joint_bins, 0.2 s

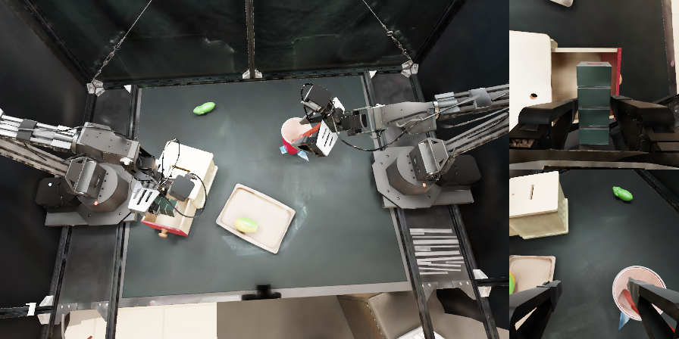R joints 0 -26 40 -29 36 45, 69 -112 222, 26 66 -70, 89 -44 -8, 67. L joints -9 -27 46 -13 69 13, -80 268 140, -26 -4 -97, -93 28 24, 36. Camera -305 9 926, 37 0 -93, -5 -100 -2

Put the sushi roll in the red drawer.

128 128 128 128 128 128 255 126 133 134 127 117 129 73
